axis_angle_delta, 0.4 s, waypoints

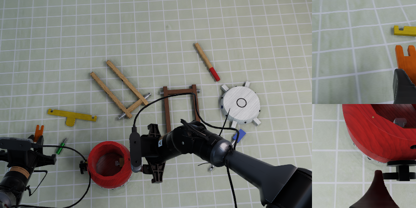R 240 71 80, 0 50 -87, 100 4 2, 47. L 314 355 46, 81 -10 -58, -12 -99 0, 19. Camera -5 42 1074, 37 -2 -93, -4 -100 0

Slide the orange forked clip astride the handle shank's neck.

right position: 0.0 0.0 0.0; gripper: 4.7
left position: -1.6 -3.4 8.5; rotation: -0.56 -0.20 0.81 22.4; gripper: 0.0
